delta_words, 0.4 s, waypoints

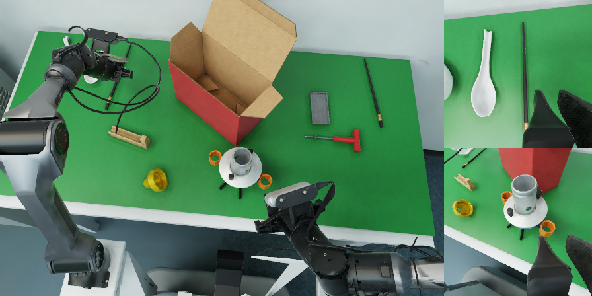R 119 700 170, -29 65 70, 94 6 34, 29. L -292 781 549, 10 87 48, 97 2 -23, 22. Camera 861, 0 93 38, 100 0 0

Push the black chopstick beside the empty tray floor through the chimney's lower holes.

R right 10 up 1 away 5 tipaway 2 cw 1 tipright 2 open 1 L left 14 down 3 away 16 ccw 1 tipright 1 close 1
